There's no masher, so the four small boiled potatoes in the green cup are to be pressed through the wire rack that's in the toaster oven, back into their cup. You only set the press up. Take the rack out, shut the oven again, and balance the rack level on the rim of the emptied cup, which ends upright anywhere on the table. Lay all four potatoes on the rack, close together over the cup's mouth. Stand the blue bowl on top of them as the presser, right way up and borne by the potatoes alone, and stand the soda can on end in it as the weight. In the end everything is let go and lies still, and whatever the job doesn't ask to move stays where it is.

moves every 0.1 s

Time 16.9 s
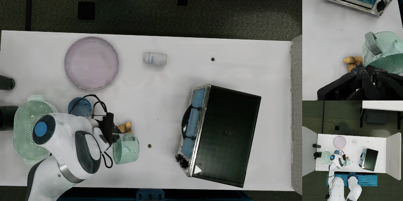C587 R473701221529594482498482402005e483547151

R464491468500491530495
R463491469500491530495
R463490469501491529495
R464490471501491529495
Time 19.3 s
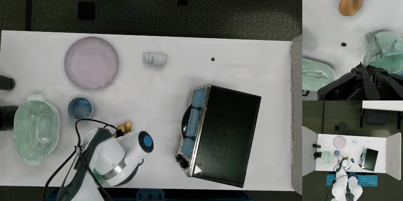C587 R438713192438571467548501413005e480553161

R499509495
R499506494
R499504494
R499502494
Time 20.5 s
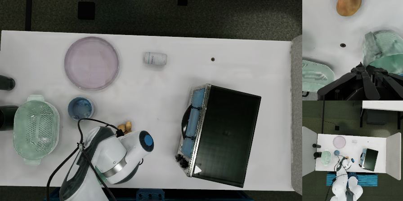C587 R437714192437570466548500412005e479555164

R501501497
R501501497
R502501498
R502501499
R502501499
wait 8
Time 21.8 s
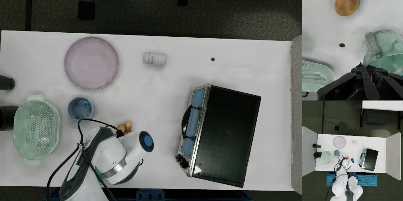C587 R437715191437570466548500412005e479555164

R501501500500499499537
R501501500500499499537
R501500500500499499536
R497498500500499500523
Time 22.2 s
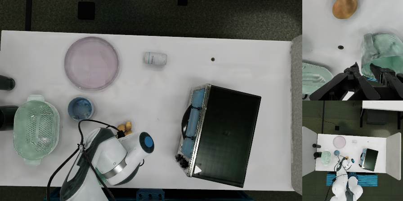C587 R439716191438571466548499412030e479555164

R496496501500499501511
R496496502
R497496503
R497496503
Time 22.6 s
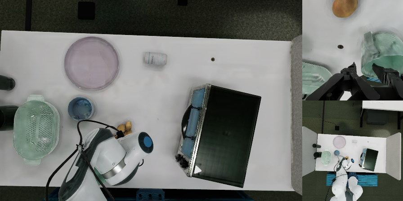C587 R438716191439571466548499412042e479555163

R498496503
R498497502
R499497500
R499497499
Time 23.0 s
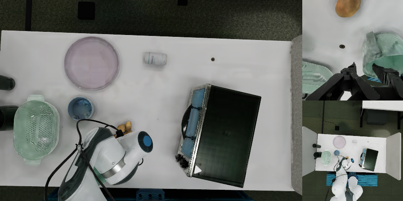C587 R438715191438571466548500412042e479554163

R504484501
R508470503
R510457507
R509446508
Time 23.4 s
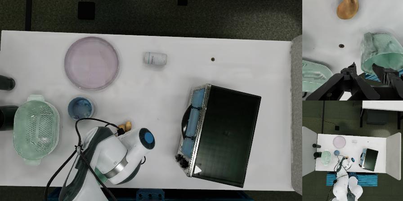C587 R441710193440572464550498413042e482552161

R504456504501502502500
R500469498501503502500
R498484493
R499494491
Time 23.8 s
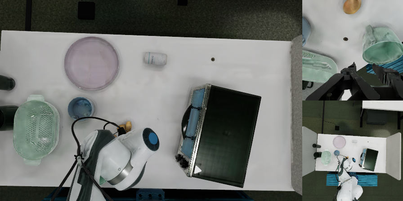C587 R441701195438570466549500413042e490547155

R501499493
R501500495
R501499497
R500498500
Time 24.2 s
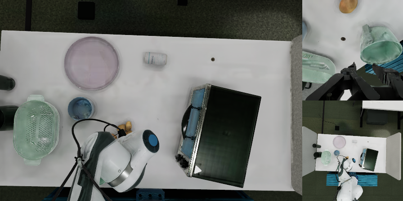C587 R442702193438571465549499413042e490547155

R500497501
R499497501
R500498501
hold
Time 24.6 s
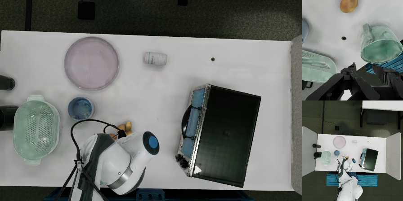C587 R441700193438571466548500412042e491546154

hold
hold
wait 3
R502501502500498500500e499501503
R507498505503496501500e503500502
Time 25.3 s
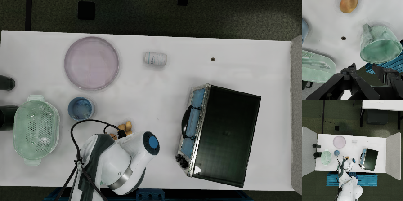C587 R442701193439571466549500413042e492546153

R516494512506493501500e510498500
R526488522510490501500e518496497
R537482532515486502500e527493493
R547476540520483502500e532491487
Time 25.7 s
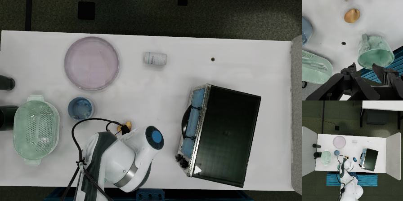C587 R451699197444575465558506419042e496545152

R558472546523481501500e535490480
R570469549525479498500e533490474
R581466551527478495500e529490469
R591464550527477491500e523491465
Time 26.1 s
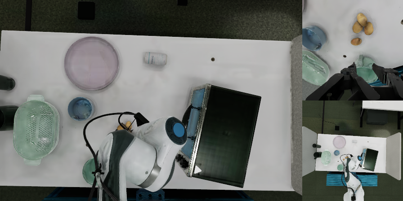C587 R475691212455586475575520436042e505542145

R599462547526477487500e516492464
R603461541523477484500e509493464
R605459535520478482500e502495466
R602459528517479481500e496496471
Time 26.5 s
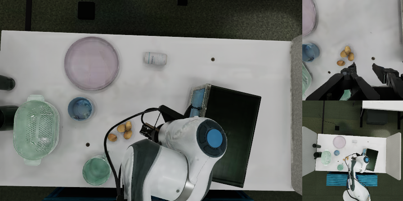C587 R508679225477597490590517459042e509540134

R594461521513481481500e493498475
R581465514510484482500e491499481
R563472508506487485500e491499487
R541482504503490490500e492500494
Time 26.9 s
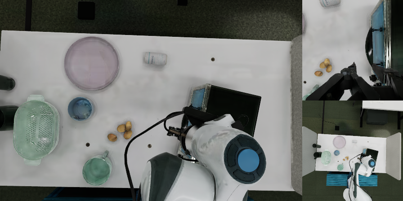C587 R534668229497600500596503472042e507539126

R521492501500493495500e495500500
R508499501499495498500
R502502501498496500500
R501503501498496500500
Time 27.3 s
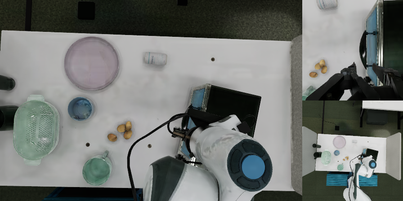C587 R537666230500600501597500474042e506539125

R501503500498496500500
R502503500498496500500
R502503500498497500500
R502503500
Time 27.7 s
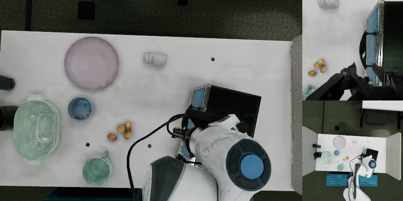C587 R537666230501600501597499477042e506539125

R501503500
R500503501
R499503501
R499502501
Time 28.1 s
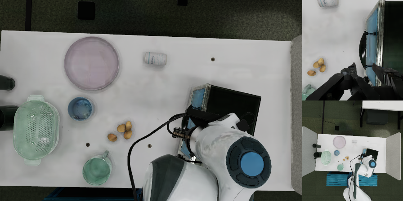C587 R538666230501600500597499478042e506539126

hold
hold
hold
hold
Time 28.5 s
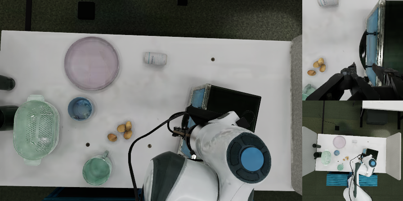C587 R538667230501600499598499478042e507539128

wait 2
R503511507
R506523516
R509533524
R511542526
R511546525
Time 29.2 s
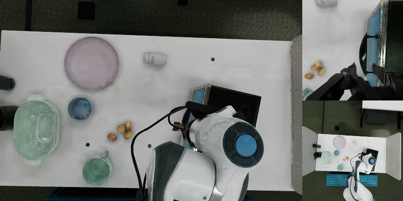C587 R539674234501600499597499478042e509540135

R508542519
R506534514
R504524510
R503516507
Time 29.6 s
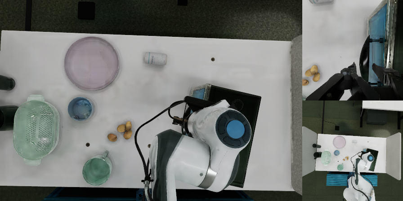C587 R540685236500600497597499478042e512542145

R503510506503501500500
R502507505503501500500
R502506505503501500500
R502506504503501500500
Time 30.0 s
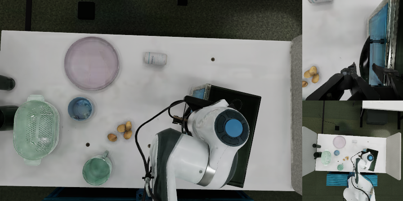C587 R541687237500600497597499478042e512542146

R501505504
R501504504
R501504503
R501503503
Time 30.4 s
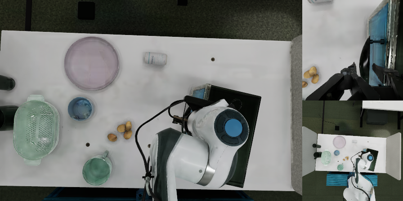C587 R541687237501600498597499478042e512543147

R491507506501501495494
R481511506499501489494
R472515506498501484495
R464517508497500482500
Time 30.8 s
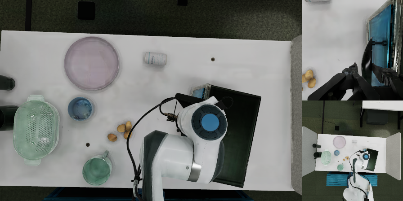C587 R537689239511599496597488478036e511543149

R463519508497500481500
R466521508497500481500
R472523508497501481500
R476524508496501481500
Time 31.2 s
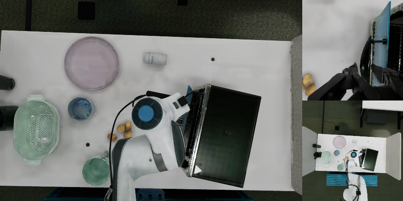C587 R527695240527596494594472479036e508545154

R480525509495502480500
R483525509495502478500
R486526510495502475500
R488527510495501473500
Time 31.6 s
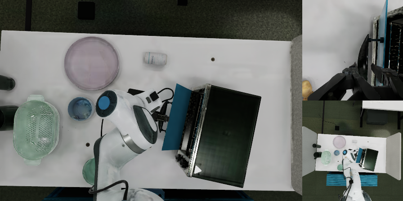C587 R520703241545589489587454481036e504551166

R490529510494501472500
R492529510495501471500
R496530511495501470500
R499529512496501469500
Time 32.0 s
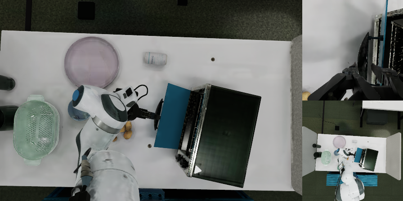C587 R515714241568571482570430486036e493566183

R502526512497500473500
R505522513498500477500
R507514512500500482500
R510506512501500485500
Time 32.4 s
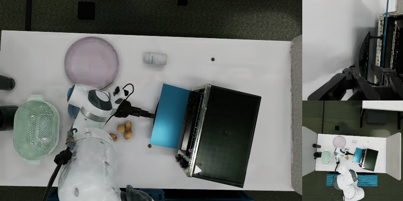C587 R513725241579557478557418490036e483583193

R511498512502499488500
R511492512502499489500
R511490511503499491500
R510491510503499492500
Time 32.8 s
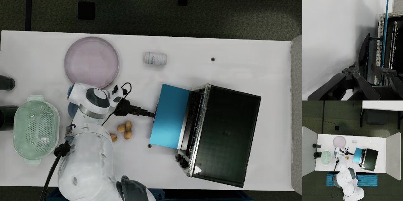C587 R513727242581553477553415491036e481588195

R500486511503498493500
R490480513503498493500
R483470514503498493500
R478461513503499494500
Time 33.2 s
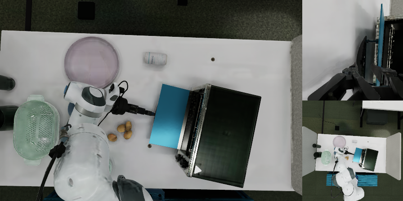C587 R510724244583551478551414490036e479588194

R485444508502499496500
R495430502
R514435494
R530446487
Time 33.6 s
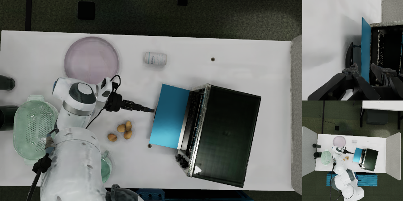C587 R509710248585549480548413490036e479583191

R543460480
R551475477
R552485480
R550488484
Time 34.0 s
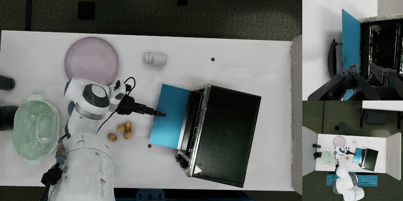C587 R522705243584549477548413489036e484575188

R538489488502497500500
R532488490502497500500
R526487492502497500500
R524486494502497500500
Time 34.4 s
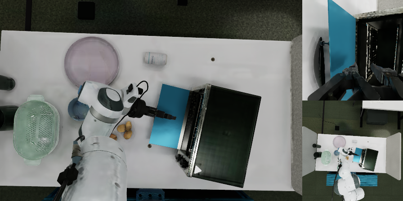C587 R532705240584549477548413489036e488572187

R522486495502497500500
R519487496502497500500
R517487496502497500500
R514488497502497500500
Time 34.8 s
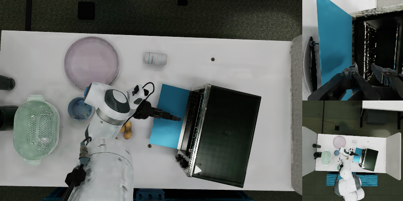C587 R537705239584549477548413489036e490571187

R513488497502497500500
R513488498502497500500
R514487498502497500500
R511487498502497500500
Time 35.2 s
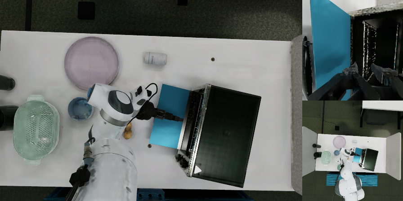C587 R540705238584549477548413489036e491570186

R508487499502497501500
R506488499502497501500
R504488500502497500500
R504488500502497500500
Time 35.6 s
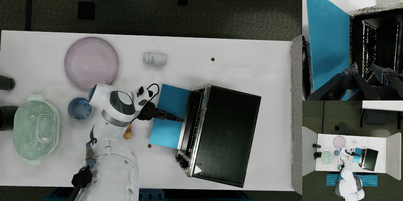C587 R540705238584550477548413489036e491569186

R504488500502497500500
R503489499
R502491498
R501495499
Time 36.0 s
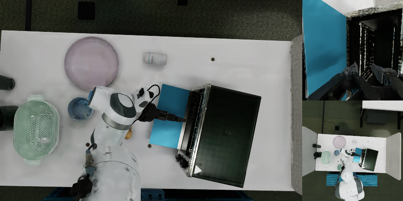C587 R541702238584550480549414489036e492566184

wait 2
R500502502
R500502502
R500502502
R500502502
R499502502
R499502502
R499502502
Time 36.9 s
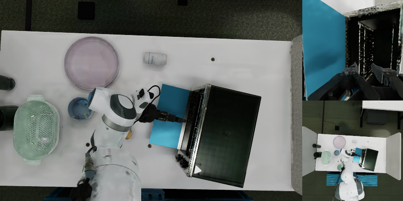C587 R541701238584550480549414489036e492565183

R500502502
R500503501
R500503501
R500502502
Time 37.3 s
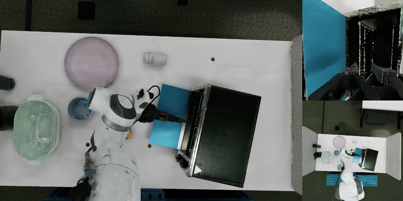C587 R541702238584550480549414489036e492566183

R500501502
hold
hold
R513506496
